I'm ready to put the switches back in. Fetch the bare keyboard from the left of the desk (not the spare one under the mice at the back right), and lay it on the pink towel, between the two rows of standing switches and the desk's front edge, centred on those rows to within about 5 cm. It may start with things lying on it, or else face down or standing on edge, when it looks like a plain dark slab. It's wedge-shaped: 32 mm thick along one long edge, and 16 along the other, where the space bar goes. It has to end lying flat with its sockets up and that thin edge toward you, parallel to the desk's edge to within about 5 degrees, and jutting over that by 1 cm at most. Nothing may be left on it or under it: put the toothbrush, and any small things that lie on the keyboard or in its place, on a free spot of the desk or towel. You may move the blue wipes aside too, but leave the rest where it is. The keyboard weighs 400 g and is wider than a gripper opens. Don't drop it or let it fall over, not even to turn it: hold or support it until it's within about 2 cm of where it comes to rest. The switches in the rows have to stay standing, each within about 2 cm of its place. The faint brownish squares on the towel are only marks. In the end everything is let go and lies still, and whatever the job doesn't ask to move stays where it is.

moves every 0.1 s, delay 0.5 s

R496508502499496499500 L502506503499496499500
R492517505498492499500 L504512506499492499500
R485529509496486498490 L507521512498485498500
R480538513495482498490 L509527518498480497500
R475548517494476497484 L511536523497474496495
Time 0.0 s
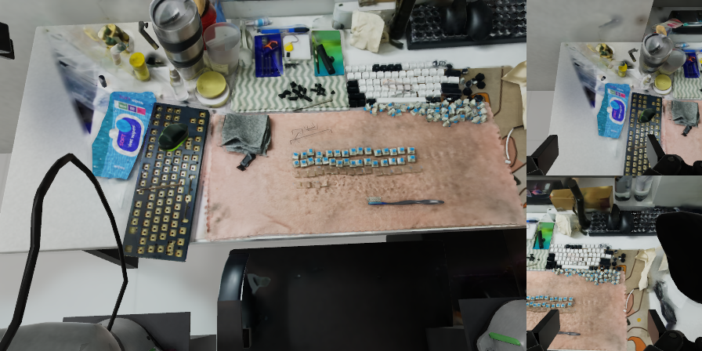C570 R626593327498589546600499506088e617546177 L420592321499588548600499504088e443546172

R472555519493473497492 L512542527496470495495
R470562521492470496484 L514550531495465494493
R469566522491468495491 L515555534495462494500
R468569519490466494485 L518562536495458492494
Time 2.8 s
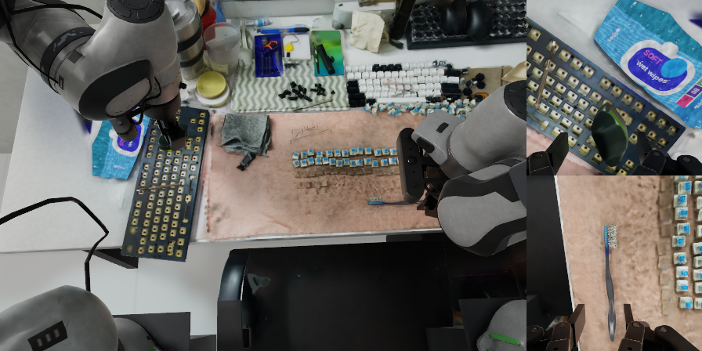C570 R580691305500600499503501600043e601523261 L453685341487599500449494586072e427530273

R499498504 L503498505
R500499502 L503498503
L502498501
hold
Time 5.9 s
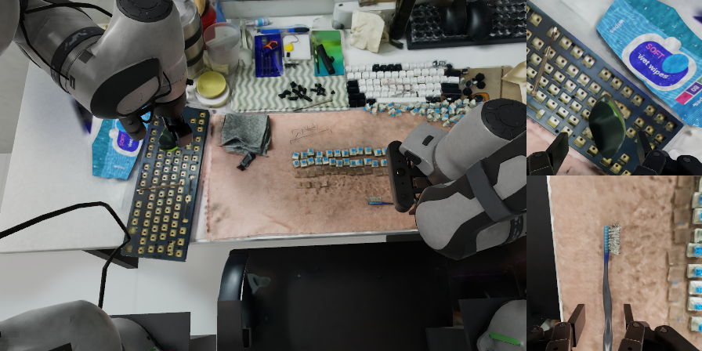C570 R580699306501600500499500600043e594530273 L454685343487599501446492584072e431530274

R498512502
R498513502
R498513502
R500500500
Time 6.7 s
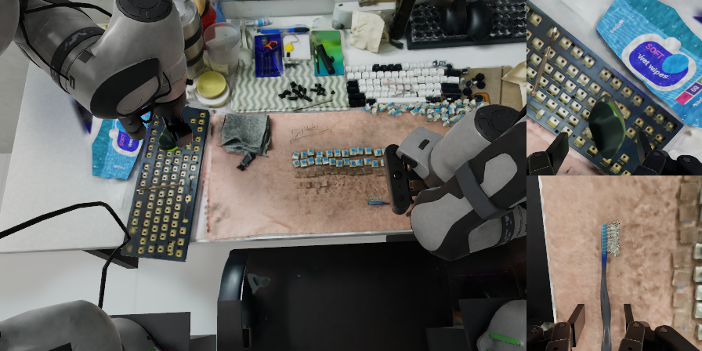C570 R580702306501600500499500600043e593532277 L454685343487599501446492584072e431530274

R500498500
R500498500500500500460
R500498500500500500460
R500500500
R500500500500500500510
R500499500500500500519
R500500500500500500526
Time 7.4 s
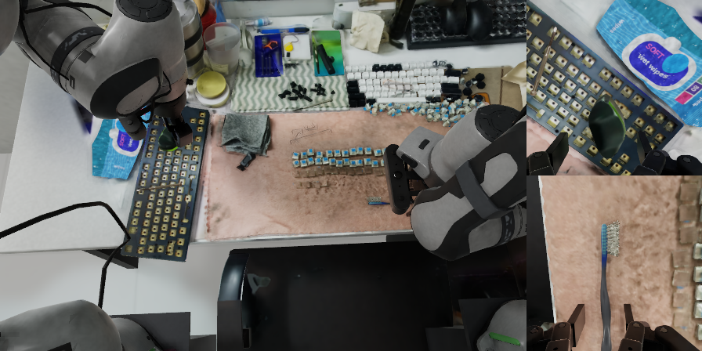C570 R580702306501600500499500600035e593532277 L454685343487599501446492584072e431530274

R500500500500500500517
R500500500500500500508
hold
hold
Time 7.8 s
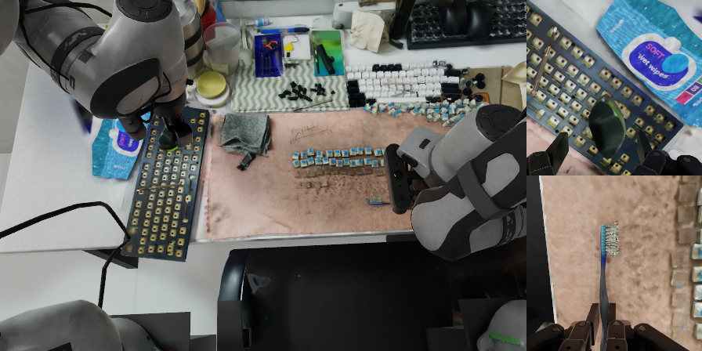C570 R580701306501600501499499600022e593532277 L454685343487599501446492584072e431530274

R500499500500500500483 L498509501500498500500
R500498500500500500483 L496517502501496500500
R500498500500500500486 L497525502501496500500
R500498500 L501530501
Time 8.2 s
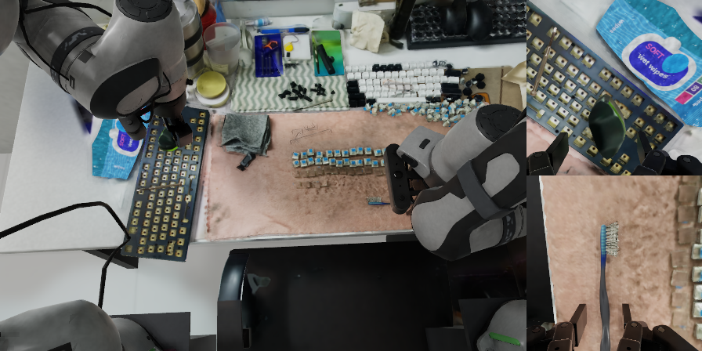C570 R580701306501600501499499600040e593532277 L454685343487599501446492584072e431530274

R500498500 L504528500
R500498500 L504525501
R500498500 L502518503
R500498500 L501512505
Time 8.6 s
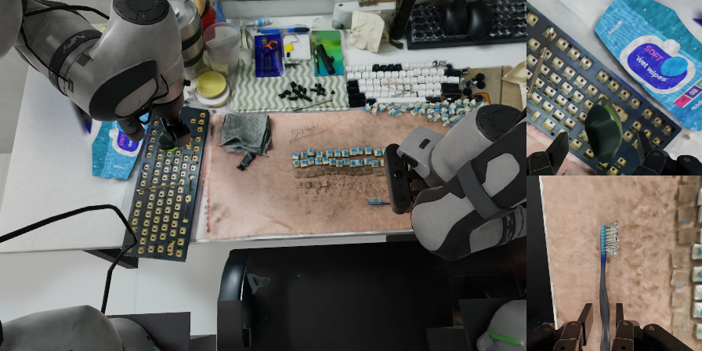C570 R580701306501600501499499600022e593532277 L452687343487599502444491582072e433531276

R500498499500500500477 L500507506499499501460
R501499499500500500477 L500506507500499501460
R501499498499500500481 L501505505499499501460
R501500498499500500490 L501505503499500500460
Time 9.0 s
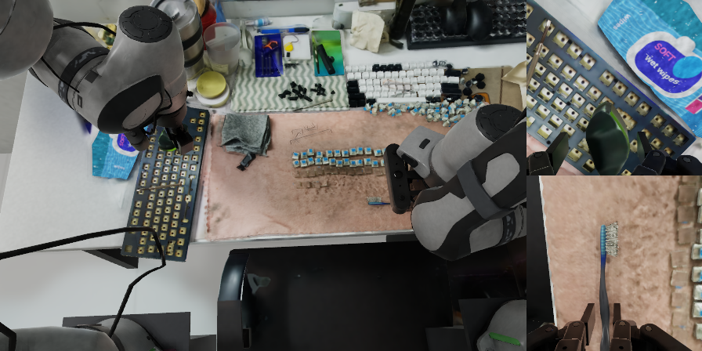C570 R579701306500600501499499600022e593532277 L453693342487599502444491582072e438533279

R501500498499500500491 L501503501499500500460
R501500498499500500491 L499502499499500500460
L498502498499500500460
L498502498499500500460
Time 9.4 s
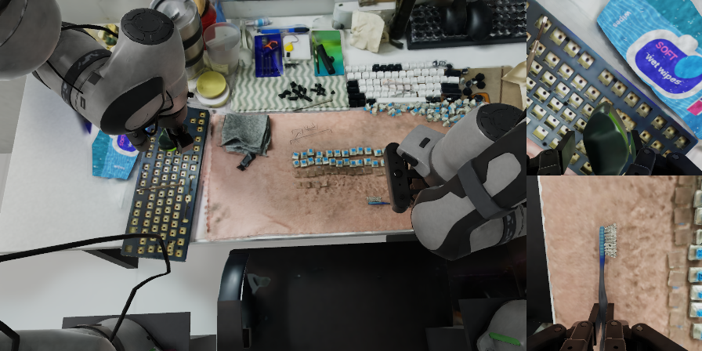C570 R579701307500600501499499600009e593532277 L453694343487599502443491582050e439534281

L498502498
L498502498
L498502498
L498502498
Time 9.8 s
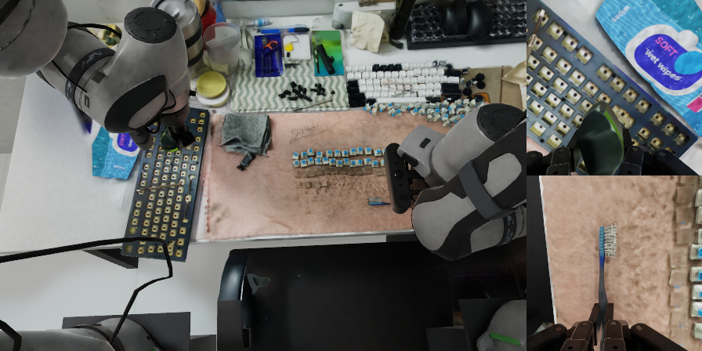C570 R579701306500600501499499600009e594532276 L453695344487599502443491582043e439535281

R499490500 L498493498
R498480500 L498485498
R499468500 L498475498e509485477
R499459500 L498465498e510479468
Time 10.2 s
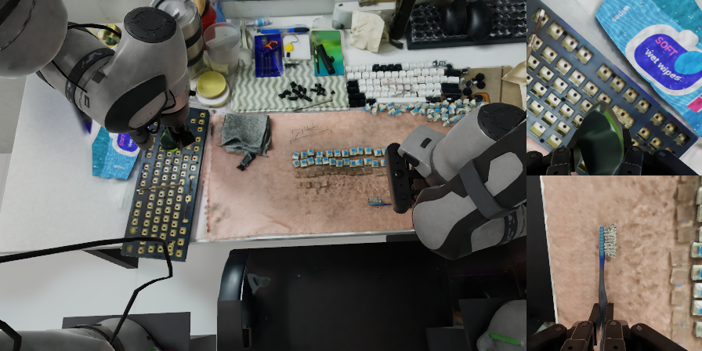C570 R580701306500600500499500600009e594531276 L453695344487599502443491582043e439535281

R498459498 L498460497
R496462496 L499458495
R496474494 L498467492
R497485495501503501490 L496476489
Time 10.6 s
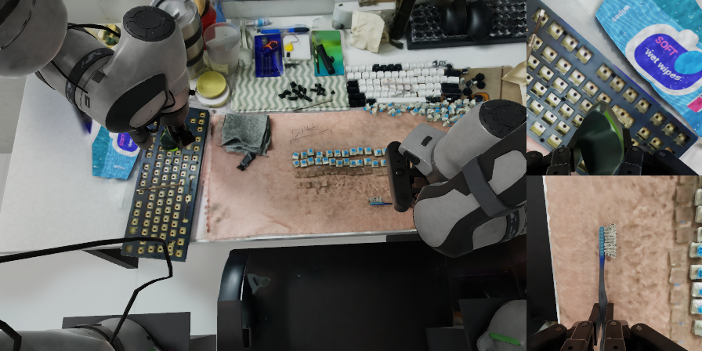C570 R580698306500600499499501600009e596529272 L453694344488599501443493581043e440534280

R498494497501503500490 L497483488
R497498498 L497487488
R497500500 L498488489
R497500501 L498488490
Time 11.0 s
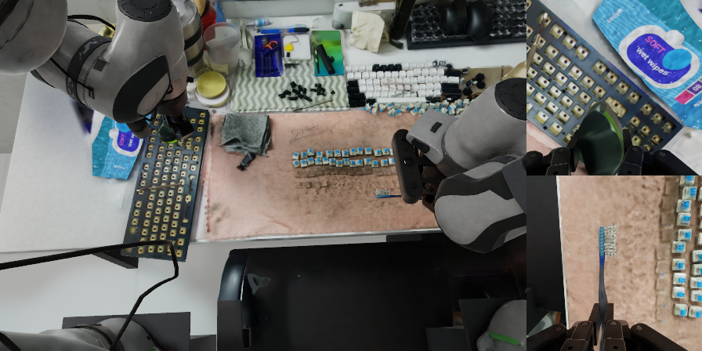C570 R580687307501600500496500600009e602523261 L454687346488599501443492582043e442531276

R497500501 L498488491
R498500502 L499490494
R499500502 L500494496
R499500502 L501498499
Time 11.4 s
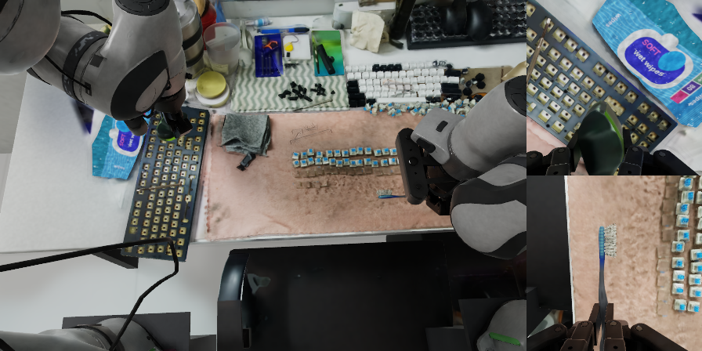C570 R580686306501600500497500600009e606521257 L453685346488599501443492582043e442530274

R499500502
R499500502 L501503501
R499500502 L500503502
R499500502 L500503502
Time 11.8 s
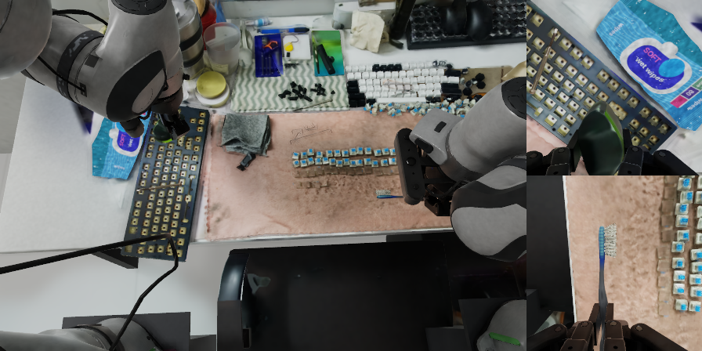C570 R580686306501600500499500600009e606521257 L453682343487599501443491582043e441528271

L500503502
L500503502
L500503502
L500503502
L500503502
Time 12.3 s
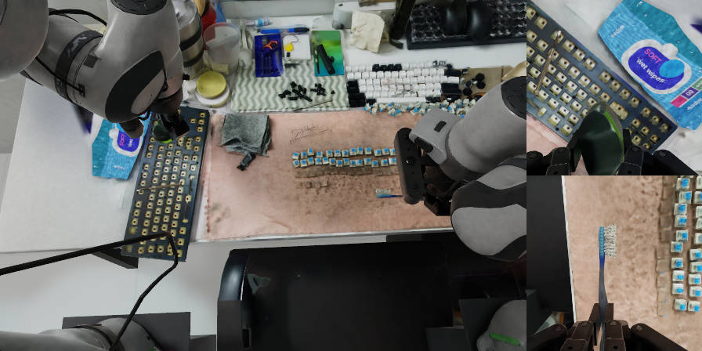C570 R580686306501600500499500600009e606521257 L453682343487599501443491582043e441528270

L500502503
L500501503
L500500503
L500500503
hold
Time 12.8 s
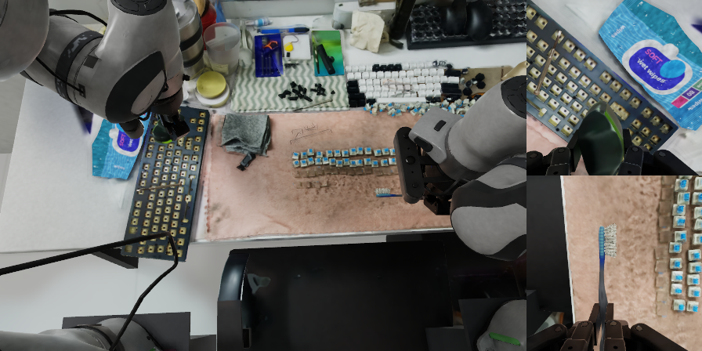C570 R579686306501600501499499600009e606521257 L453682343487599501443492582043e441528270

hold
hold
hold
hold
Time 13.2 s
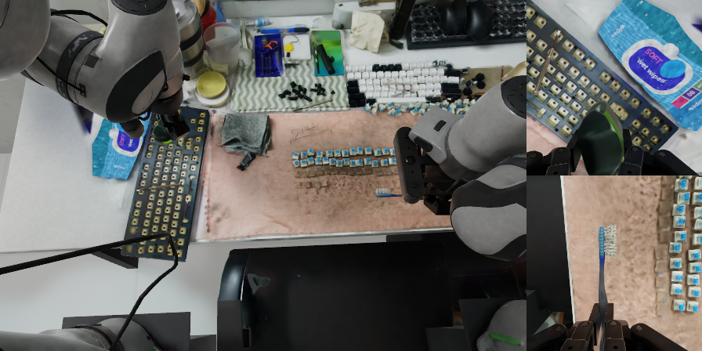C570 R579686306501600501499499600009e606521257 L453682343487599501443492582043e441528270

R511501511 L487500493
R521501522 L474500487
R538501541 L453500476500503499490
R552501555 L437499468501505497490
R561501565 L425496461502507496490
R565502567 L421492456502508495490
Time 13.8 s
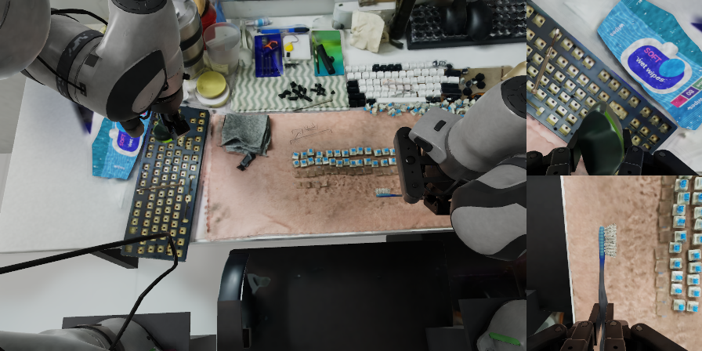C570 R579686306501600501499499600009e606522258 L453683344487599501443492582043e441528271

R564504567 L422490454502509495490
R562506565497499500490 L424489454502510495490
R547521549497499501490 L426490455503510495490
R531535534497499501490 L426491457503510495490
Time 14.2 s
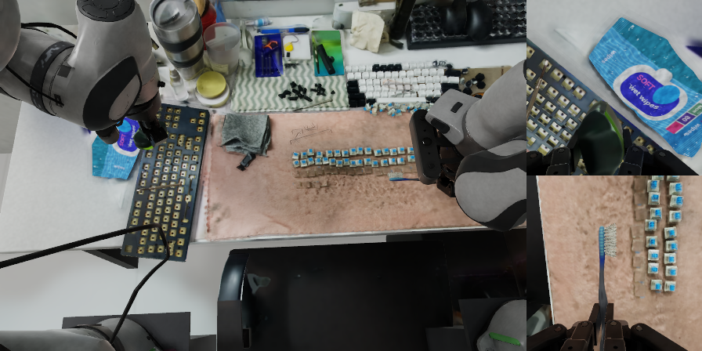C570 R592685319501600502499498600009e607523262 L436685338489599499445495583043e436527269

R513545516497498501490 L433500461503509496490
R502548506497498501490 L439508465502508497490
R498540504 L462522476502506498490
R499531504 L480535487502505500490
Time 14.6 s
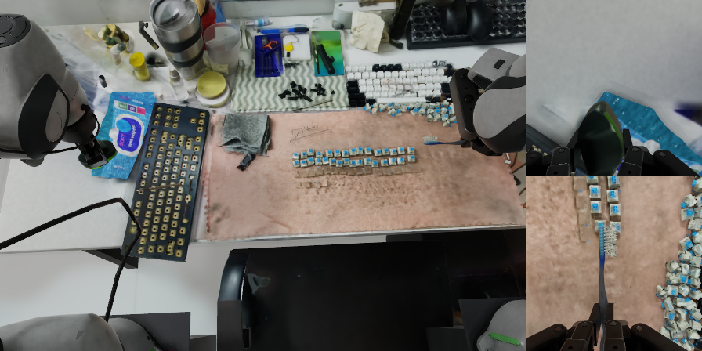C570 R612685338501600503500497600009e608526272 L411685327495600498452499588043e428525264

R501518504 L494541496502503500490
R502509504 L501543501
R502504503501500501520 L500535503e485523535
R501501503502500501520 L498527504e489519528
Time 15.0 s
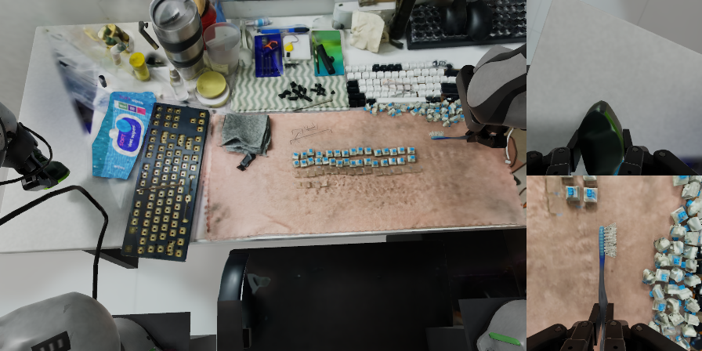C570 R615698341501600499499501600009e607533284 L389687316500600499458501591043e420526263

R501501502501500501520 L497516504
R501502501501500501512 L498507504
R501489500 L498502504501501502520
R501475500 L498501503501501502520
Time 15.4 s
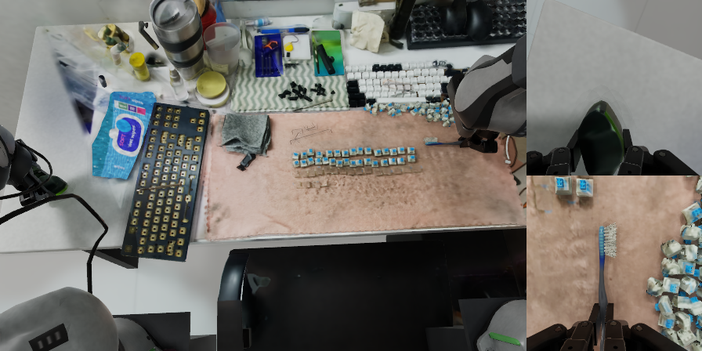C570 R615701342501600499499501600014e607536288 L389697315501600499459501591043e415531270

R500459499 L499501503501501502521
R499445497 L499501502501501502513
R497442491 L498489501
R495445487 L498476499
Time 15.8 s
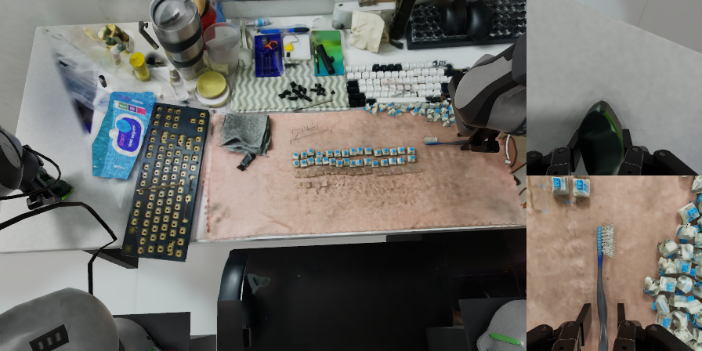C570 R615701342500600500499500600030e607536287 L389700315501600500459501591043e413534274

R495461483 L504460499500501501500
R496476483497502500500 L511445498500502501500
R497488483497502500500 L537449496499504502491
R497494485497502499500 L560458494499506504491
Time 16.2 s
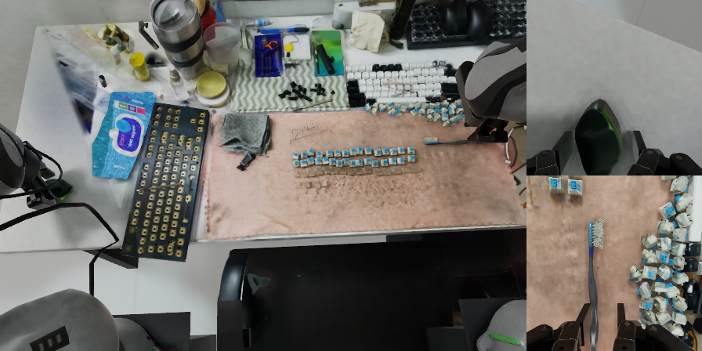C570 R617691346501600502497498600030e608532282 L389700316501600500460500592063e414533273

R498495486497502499500 L577472491499508505486
R498495488497501499500 L584481489498508505493
R498494490 L582486490499507506487
R498494494 L578488491499507506493
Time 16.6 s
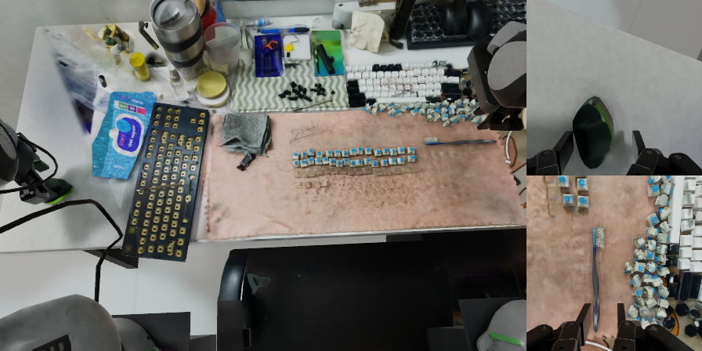C570 R616682345500600502497498600030e610526273 L389691319498600501463498593061e420529269

R499496497 L572491492500506506491
R500498499 L567494492499504505500
L560498493499502505500
L554501493499501504500
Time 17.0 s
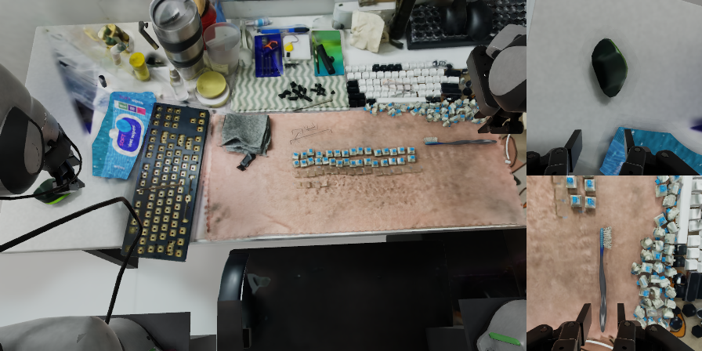C570 R615682343501600500498500600030e610526271 L413686319493600501473497596045e429524262

L541502495499500504500
L530504496499499504500
L515503498499499504500
L504503498498499503500
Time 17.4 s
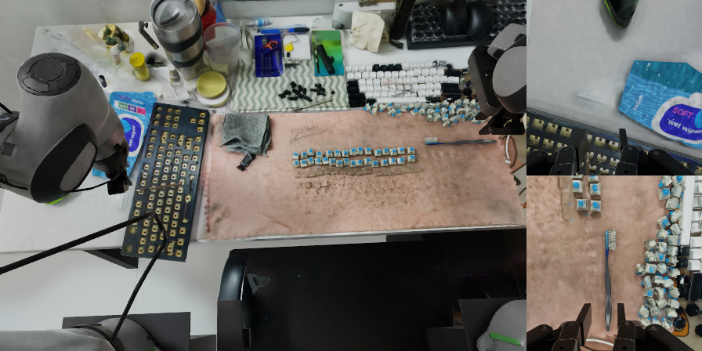C570 R615681342500600500499500600030e611525270 L437686318490599502480496598036e436523260

L497501498498499503500
L495500498498498503500
L495500498499498503500
L495499498499498503500
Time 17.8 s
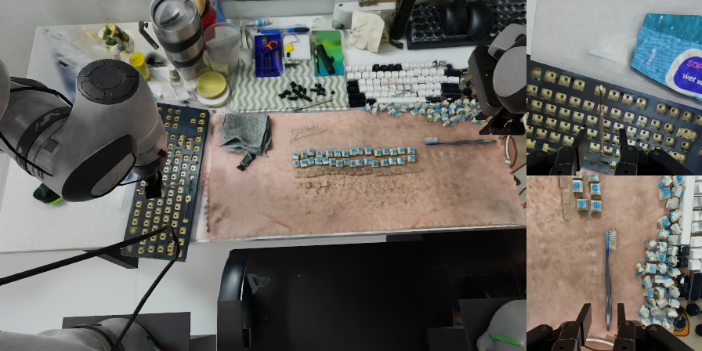C570 R615681342500600500499500600030e611525270 L450687317489599503481495598036e440523261

L496499498
L497499499
L498499499
L498499500
